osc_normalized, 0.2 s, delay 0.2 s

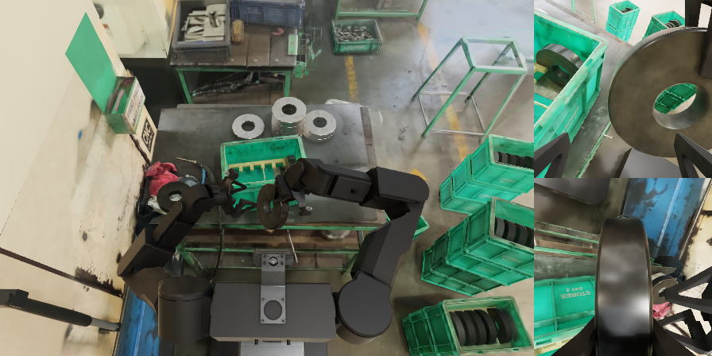R 344 -23 341, -12 45 -88, -28 84 47, 31. L 372 78 307, 29 -83 -49, -86 -44 24, 84. Camera -116 11 1245, 51 1 -86, 1 -100 0

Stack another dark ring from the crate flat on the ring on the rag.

[0.000, 0.000, 0.000, -0.006, 0.002, -0.001, 1.00, 0.010, -0.080, -0.005, 0.000, -0.001, 0.004, -0.69]
